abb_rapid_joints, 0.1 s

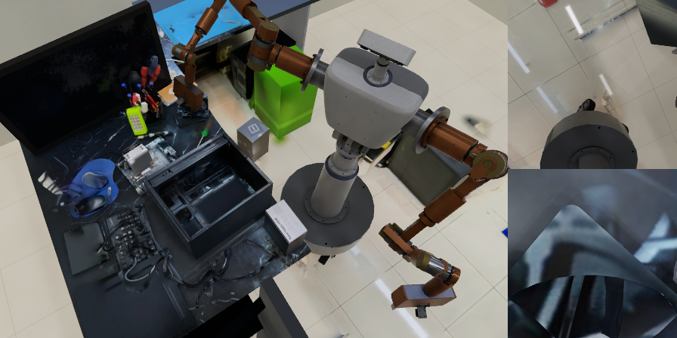R joints 26 -41 -47 -114 70 51 13, 271 -732 23, 29 -7 -96, -13 -99 3, 84. L joints 41 102 -106 -116 19 146 -33, 482 463 89, 13 1 -99, 65 -76 7, 84. Base. Camera 938 175 1285, -41 -31 -86, -60 80 0
T_ROB_R: MoveAbsJ [26.2,-41.1,-47.3,-113.8,69.7,50.6,13.0], vmax, fine, tool0;
T_ROB_R: g_MoveTo 83.8;
T_ROB_L: MoveAbsJ [41.4,102.5,-106.1,-116.3,19.3,145.9,-32.7], vmax, fine, tool0;
T_ROB_L: g_MoveTo 84.0;
Set_base [0.0,0.0,0.0];

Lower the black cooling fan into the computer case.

T_ROB_R: MoveAbsJ [24.2,-39.0,-46.7,-113.5,71.7,53.3,14.9], vmax, fine, tool0;
T_ROB_R: g_MoveTo 84.0;
T_ROB_L: g_MoveTo 83.8;
